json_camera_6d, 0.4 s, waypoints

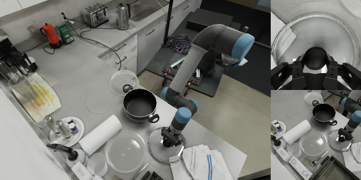R 208 330 997, -14 72 68, -75 -52 40, 44. Camera 1048, 0 -61 -79
{"arm": {"position": [0.208, 0.330, 0.997], "rotation": [-0.641, 0.457, -0.616, -0.755, -0.521, 0.398], "gripper": 0.044}}

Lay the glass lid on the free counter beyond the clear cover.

{"arm": {"position": [0.208, 0.330, 0.996], "rotation": [-0.642, 0.457, -0.616, -0.754, -0.522, 0.399], "gripper": 0.003}}
